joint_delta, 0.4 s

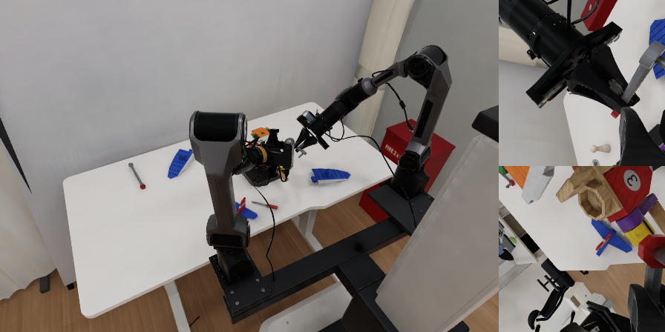R joints 19 96 -42 77 48 -4, 245 -51 190, 2 79 -62, -57 -50 -65, 9. L joints -33 87 -24 58 -48 43, 203 16 233, 24 -90 -35, -42 23 -88, 22. Camera -392 449 840, 66 -33 -68, -45 -89 0

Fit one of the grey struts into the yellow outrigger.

R508502487509505501491 L500500500500500500501
